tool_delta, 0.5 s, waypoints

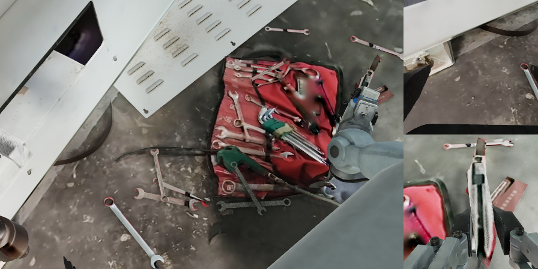R 414 1143 650, 33 57 75, 92 -1 -39, 23. L -304 954 175, -40 57 72, 87 -2 49, 101. Camera 1202, 0 90 43, 100 0 0

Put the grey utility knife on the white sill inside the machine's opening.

R525495481502499500477
